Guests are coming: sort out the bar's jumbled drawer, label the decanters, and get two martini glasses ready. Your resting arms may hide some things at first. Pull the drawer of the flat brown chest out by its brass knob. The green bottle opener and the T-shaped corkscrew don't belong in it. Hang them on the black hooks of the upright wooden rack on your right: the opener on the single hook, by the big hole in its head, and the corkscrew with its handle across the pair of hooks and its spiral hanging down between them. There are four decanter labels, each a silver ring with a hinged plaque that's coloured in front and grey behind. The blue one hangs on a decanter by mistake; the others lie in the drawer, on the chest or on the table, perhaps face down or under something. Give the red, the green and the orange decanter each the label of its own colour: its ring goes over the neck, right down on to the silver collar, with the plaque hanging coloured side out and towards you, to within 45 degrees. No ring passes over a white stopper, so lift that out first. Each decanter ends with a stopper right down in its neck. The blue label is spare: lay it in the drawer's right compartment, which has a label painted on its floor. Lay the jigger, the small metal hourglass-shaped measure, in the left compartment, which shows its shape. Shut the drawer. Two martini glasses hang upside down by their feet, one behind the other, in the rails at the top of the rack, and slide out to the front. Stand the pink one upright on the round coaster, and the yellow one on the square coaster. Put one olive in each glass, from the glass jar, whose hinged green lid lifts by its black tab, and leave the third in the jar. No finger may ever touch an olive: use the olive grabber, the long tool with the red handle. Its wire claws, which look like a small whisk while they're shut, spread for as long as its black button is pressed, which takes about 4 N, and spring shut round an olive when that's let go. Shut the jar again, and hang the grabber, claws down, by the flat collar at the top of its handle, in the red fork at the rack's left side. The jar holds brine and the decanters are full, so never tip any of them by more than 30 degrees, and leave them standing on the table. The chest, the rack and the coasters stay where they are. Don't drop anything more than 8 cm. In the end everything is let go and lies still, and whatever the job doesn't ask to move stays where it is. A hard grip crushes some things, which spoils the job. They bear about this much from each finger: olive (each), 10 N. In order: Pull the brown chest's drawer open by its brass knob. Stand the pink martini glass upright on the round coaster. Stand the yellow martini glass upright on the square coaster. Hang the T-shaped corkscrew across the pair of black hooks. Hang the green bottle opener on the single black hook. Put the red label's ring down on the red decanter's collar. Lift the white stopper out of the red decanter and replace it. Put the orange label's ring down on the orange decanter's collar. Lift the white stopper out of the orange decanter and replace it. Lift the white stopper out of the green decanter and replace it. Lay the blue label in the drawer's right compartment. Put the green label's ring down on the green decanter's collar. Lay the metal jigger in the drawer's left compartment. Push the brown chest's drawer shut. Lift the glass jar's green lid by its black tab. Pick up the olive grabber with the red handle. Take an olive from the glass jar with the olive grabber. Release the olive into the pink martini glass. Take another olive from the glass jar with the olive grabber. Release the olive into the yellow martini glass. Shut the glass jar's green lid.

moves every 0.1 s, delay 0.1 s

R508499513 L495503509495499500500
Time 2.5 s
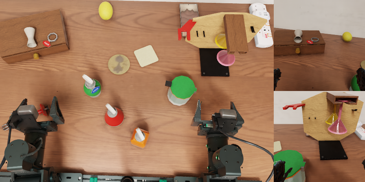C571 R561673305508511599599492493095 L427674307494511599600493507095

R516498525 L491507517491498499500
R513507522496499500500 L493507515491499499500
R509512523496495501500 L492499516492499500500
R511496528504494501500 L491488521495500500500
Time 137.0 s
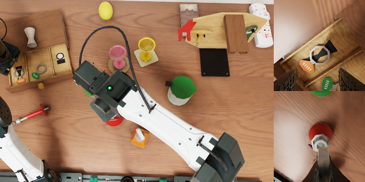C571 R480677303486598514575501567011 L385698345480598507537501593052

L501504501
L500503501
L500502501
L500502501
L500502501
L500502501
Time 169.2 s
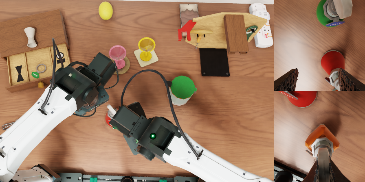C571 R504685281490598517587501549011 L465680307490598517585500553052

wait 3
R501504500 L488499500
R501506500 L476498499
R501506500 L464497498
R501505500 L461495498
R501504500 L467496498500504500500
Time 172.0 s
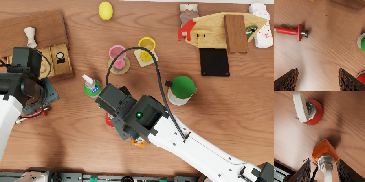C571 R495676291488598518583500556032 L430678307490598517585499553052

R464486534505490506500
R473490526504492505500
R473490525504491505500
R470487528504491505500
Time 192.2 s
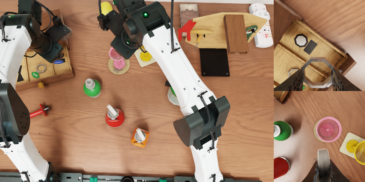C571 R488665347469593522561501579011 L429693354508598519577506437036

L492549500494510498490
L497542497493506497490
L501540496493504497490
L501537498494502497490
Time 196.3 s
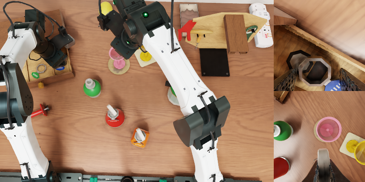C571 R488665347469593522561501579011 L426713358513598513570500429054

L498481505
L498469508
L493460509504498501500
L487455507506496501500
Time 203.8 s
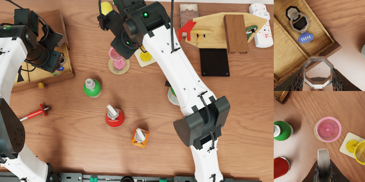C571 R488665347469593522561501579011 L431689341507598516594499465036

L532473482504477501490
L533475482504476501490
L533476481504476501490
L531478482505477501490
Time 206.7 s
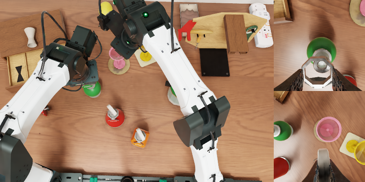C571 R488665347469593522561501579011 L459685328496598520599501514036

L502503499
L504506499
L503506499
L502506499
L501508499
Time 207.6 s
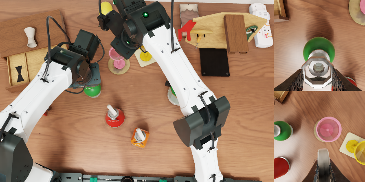C571 R488665347469593522561501579011 L460689327496598521599501514036

L500503500
L500503500
L500503500
L500503500
L500503500
L500503500
L500503500
L500502500
L500502500
L500502500
L500502500
L500503500
L500504500
L500504500
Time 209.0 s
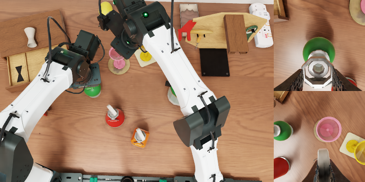C571 R488665347469593522561501579011 L460689327496598520599501514036

L500504499
L500505499
L500506499
L500507500
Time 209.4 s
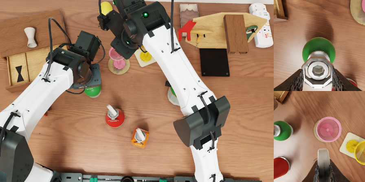C571 R488665347469593522561501579011 L460691327496598520599501514036

L500509499
L499507499
L499504499
hold
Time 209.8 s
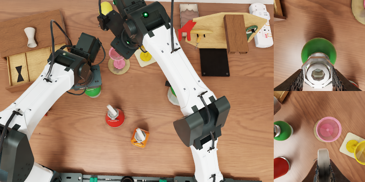C571 R488665347469593522561501579011 L460693327496598520599501514036

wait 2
L500503500
L500505500
L500508500
L500510499
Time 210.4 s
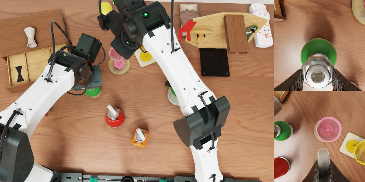C571 R488665347469593522561501579011 L460694328496598521599501514036

L499509499
L500506499
L500503500
hold
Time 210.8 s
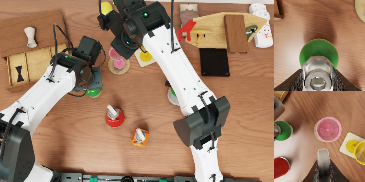C571 R488665347469593522561501579011 L460696327496598520599501514036

L500501500500500500517
L500501500500500500517
L500500499500500500515
hold
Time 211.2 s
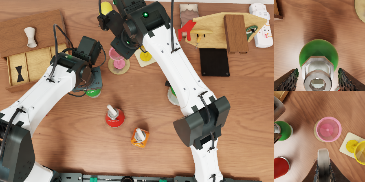C571 R488665347469593522561501579011 L460697327496598520599501514051

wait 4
L500496502
L501493504
L501483505
L502473508
L499461515504500498500
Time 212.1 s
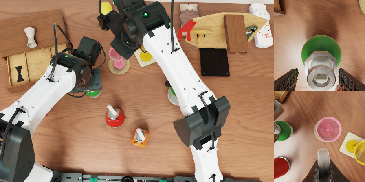C571 R488665347469593522561501579011 L460696326495598517599503514052

L495454518505500498500
R492502495 L483463523506500499500
R484503490 L472472530508499499500
R478504486 L466481531506499499500
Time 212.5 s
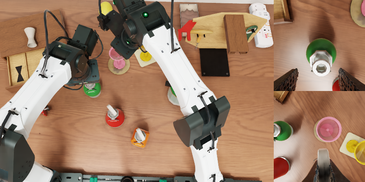C571 R488665347469593522561501579011 L459687329495598519599502514052

R473506480 L465484532506500500500
R471506479 L465487533506501500500
R471506478 L464489533506502500500
R479503483501502501490 L474489526505503500500
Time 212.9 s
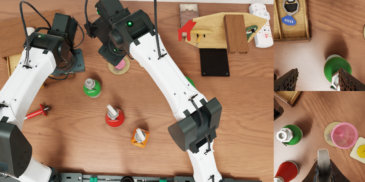C571 R478667341469593522560501580011 L446684338493597523598502519052

R480503483 L475488527505503499500
R480502482 L472487529506502499500
R474501479 L465487533506501499500
R479501482 L472489526505502499500
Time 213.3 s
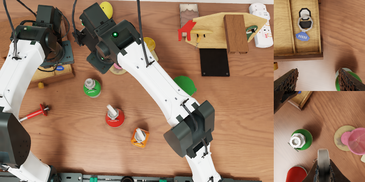C571 R471669337469592522560501580011 L438683344492596525598503520052

R481503485 L474489526505502499500
R483506488 L472488529506502499500
R480508487 L465487533507501500500
R483509488 L471489526506502500500
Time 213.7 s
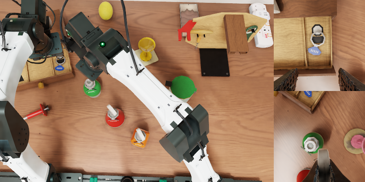C571 R463669332468592523560501580011 L427682353491596528597502522052

R489514493 L472489526505502500494
R493518498 L470488528506502500494
R496522499 L463488531506501500500
R498521497 L470490523505501499500
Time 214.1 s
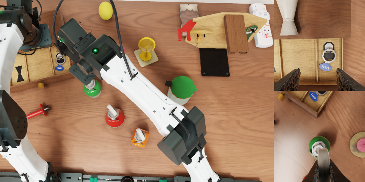C571 R460670330467591524561501579011 L418681361489594532597503524047

R498520496 L471490523505502500500
R499520497 L472489523505502500500
R500519496 L471489525505502500500
R499514496 L472491520504501499500
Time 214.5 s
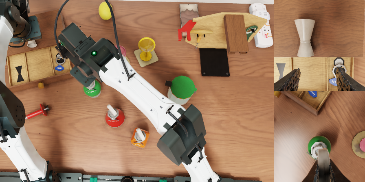C571 R459675330468592524561501579011 L409681368488593535597503526047

R499509496 L478497516504502499500
R499505496 L483500513503502499500
R499503497 L487501512503502499500
R499503497 L490498511504502499500
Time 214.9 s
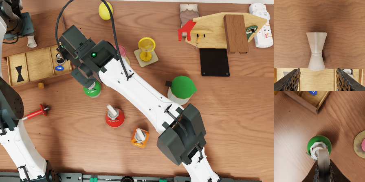C571 R459677330469592523561501579011 L403682371487593535596503526047

R499503497 L492497509504502499500
R499502497 L494498507504502499500
R499502497 L494501506503502499500
R500501498 L495506503
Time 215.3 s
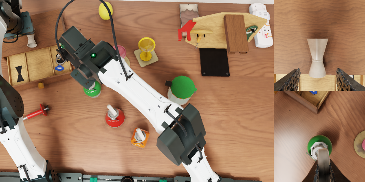C571 R459677329469592523561501579011 L402683374487592538596503526047

L496510500
L496509498
R500497500 L496505499
R500496500 L496501500
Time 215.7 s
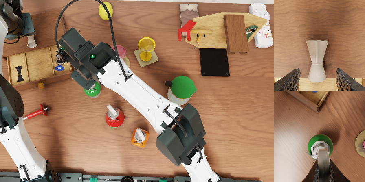C571 R459678329470593523561501579011 L402685374487592538597503526047

R500496500 L496500500
R500497500 L496500500
L496500500
L496500500
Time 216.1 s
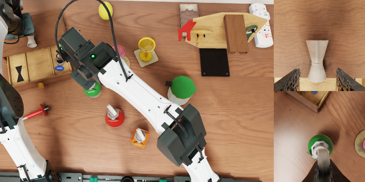C571 R459678329469592523561501579011 L401685374488592538597502526047

L497500500
hold
hold
hold
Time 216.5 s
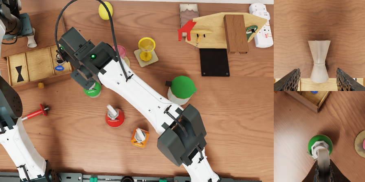C571 R459677329469592523561501579011 L400685374489592538597501525047

hold
hold
R499504499500500501490 L500508501
R498508497 L500515501
R500512496 L501523498
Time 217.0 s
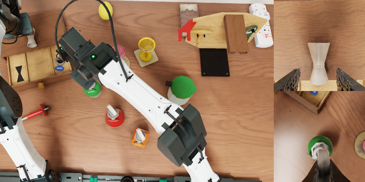C571 R459678329468592524561501579011 L400686375489591540597501524047

R500513496 L501525497
R500511497 L502522497
R500508497 L501518497
R500504497 L502516497
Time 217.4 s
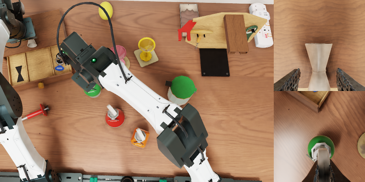C571 R459682329468592524561501579011 L400692375489591540597501524047

R500502498 L502514498
L502514498
L502514498
L502514498
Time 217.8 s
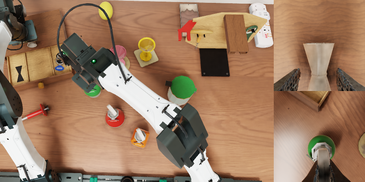C571 R459682328468592523561501579011 L400695375489591540597501524047

L502513497
L502510497
L502508497
L502505499
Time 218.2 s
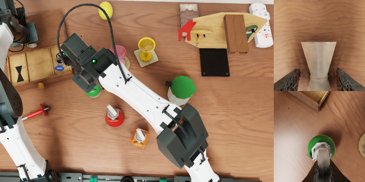C571 R459683328468592523561501579011 L400698375489591540597501524047

L502505498
L502505498
L502504498
L502503499
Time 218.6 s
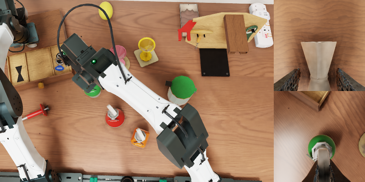C571 R459683328468592523561501579011 L400698374489591539597501524047

L501503499
L500502499
hold
hold
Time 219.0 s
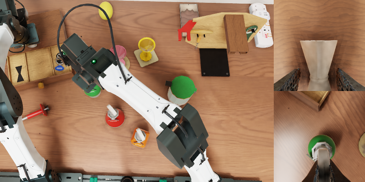C571 R459683328468592523561501579011 L400699374489592539597501524047

hold
R500501500 L500500500500500500460
R500502500 L500500500500500500460
R500504500 L500500500500500500475
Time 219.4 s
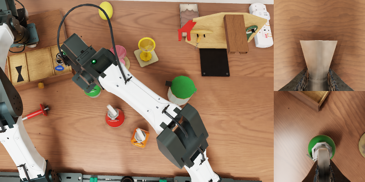C571 R459683328468592523561501579011 L400699374489592539597501524026

R500505499 L500500500500500500475
R500507499 L500500500500500500475
R500508499
R500506500
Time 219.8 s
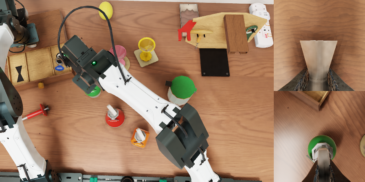C571 R459684328468592524561501579011 L400699374489592539597501524027

R501503500
R501502500 L500497502
L500494503501500500490
L499485505
L498476506
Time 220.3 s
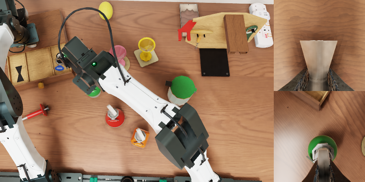C571 R458685328468592524561501579011 L400699374489592538597501524027

L497462506
L496448508505500501490
L496455509506500502490
L490458498507500502490
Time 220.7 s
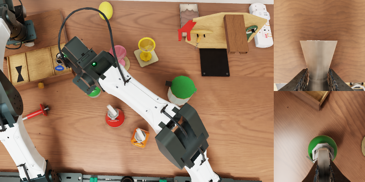C571 R458685328468592524561501579011 L401693373490593535597501524027

L486461483506500502490
L484459477505500502490
L483462471507500503490
L483470468507501503490
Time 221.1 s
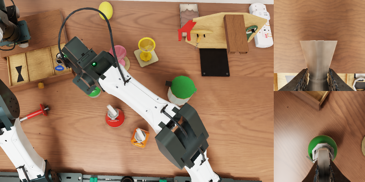C571 R458685328468592524561501579011 L397690369490594533596501526027

L484480466506502502490
L484492469505503502490
L486500472506503502490
L489505473505503502490
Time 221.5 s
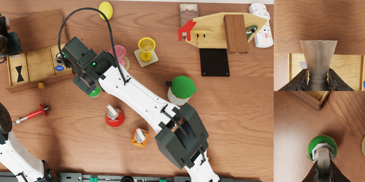C571 R458685328468592523561501579011 L391691357489593535596501528027

L491509476505503502490
L491509481505503502490
L492508485505503502490
L495496492505503502490
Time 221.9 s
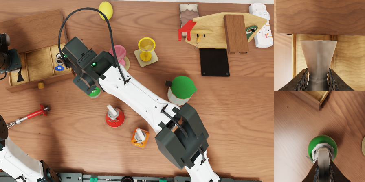C571 R458685328468592523561501579011 L387703348489593535596501528027

L496494498506503503490
L497493504507503503490
L497495503505503503490
L497496502504502502490
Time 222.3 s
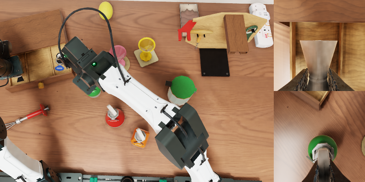C571 R458685328468592523561501579011 L387708346489593536596501527027

L497494503504502502490
L497496502503501501490
L497497502503501501490
L497499502503501501490
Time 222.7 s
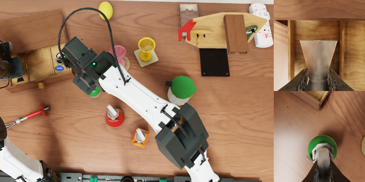C571 R458685328468592523561501579011 L387709346488592538596501527027

L498502501
L498504501
L498503501
L498501501
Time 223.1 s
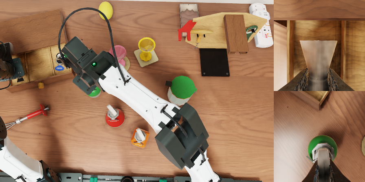C571 R458685328468592523561501579011 L386711347488591539596501527027

L498499501
L498498501
L498498501
L498498501
L498498501
L498498501
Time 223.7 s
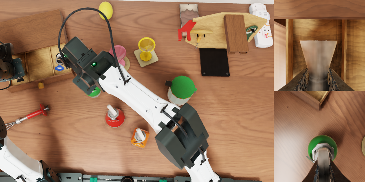C571 R458685328468592523561501579011 L386711347488591539596501527027

L499498501
hold
hold
hold
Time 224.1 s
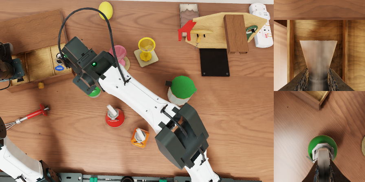C571 R458685328468592523561501579011 L386711347488591540597501526027

R500503500 L500499501500500500514
R500505500 L500499501500500500513
R500506501 L500499501500500500511
R499504501
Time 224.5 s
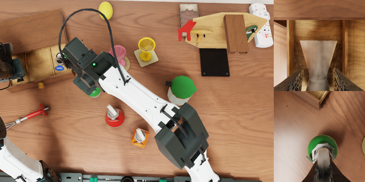C571 R459687328468592523561501579011 L386711347488591540597501526039

R499502501 L500487500
R499502501 L500475500
R499501501501500500523 L504460502503500502500
R499501501501500500523 L505444508508500505500
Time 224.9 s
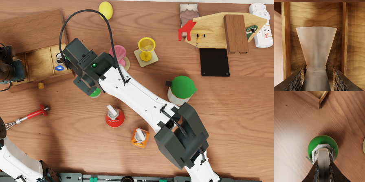C571 R459687328469592523561501579013 L388712344491593535597500526039

R499500501501500500517 L505444509510500506500
L514450504512500507500
L526461497513500507500
L536470487513499506500
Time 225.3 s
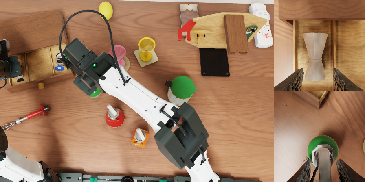C571 R459688328468592523561501579032 L390700344488590543597501525039

L537482479512498505500
L535491476512497505500
L534497473512496504500
L523497480508496503500
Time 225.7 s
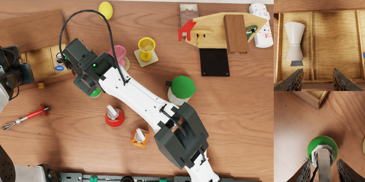C571 R459687328468592524561501579032 L402696338485582556597503523039

R500492500 L519502480508496502500
R500485500 L519508479510496502500
R499478500 L524514473510497501500
R500463503503500502500 L519517478507497501512
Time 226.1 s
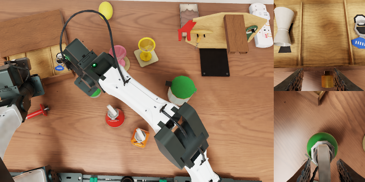C571 R460687327470593522561501579032 L409699331483575564597502523039

R504455503505501502500 L511518485506497501512
R518461501510502501500 L505518491503496501506
R530465501515504501500 L502519493500497500500
R535473499515504500500 L501517495499497500500
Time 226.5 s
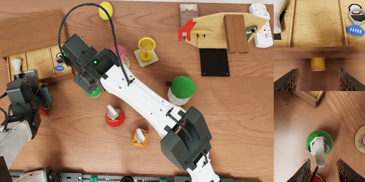C571 R463679327471592527563497578032 L413705327482570569597501524050

R540487499514504497500 L501511496
R543500499514505495500 L501506496
R544506498514505493500 L501502498
R546506499515505493500 L501502498
